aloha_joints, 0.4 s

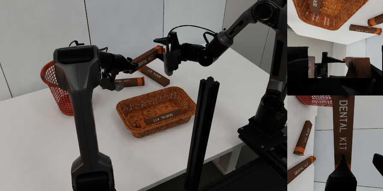R joints 21 103 -37 7 -49 -92, 398 -117 253, 90 40 -16, 17 2 99, 55. L joints -27 112 -70 -77 46 -83, 379 5 225, 22 -82 -53, 92 35 -16, 24. Camera -431 415 829, 67 -38 -63, -49 -87 0
[-0.470, 1.955, -1.225, -1.344, 0.798, -1.443, 0.24, 0.375, 1.794, -0.641, 0.120, -0.855, -1.614, 0.55]

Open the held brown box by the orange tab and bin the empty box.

[-0.466, 1.954, -1.225, -1.340, 0.797, -1.445, 0.20, 0.218, 1.821, -0.693, -0.069, -0.822, -1.532, 0.55]
